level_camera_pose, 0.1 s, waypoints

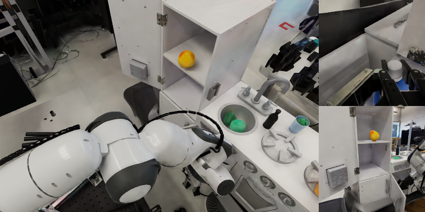R 193 970 449, -11 66 74, -41 -71 57, 26. Camera 987, 0 80 60, 100 0 0
R548743362489566574459429557026

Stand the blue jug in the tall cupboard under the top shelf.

R541735352488565575459428556000
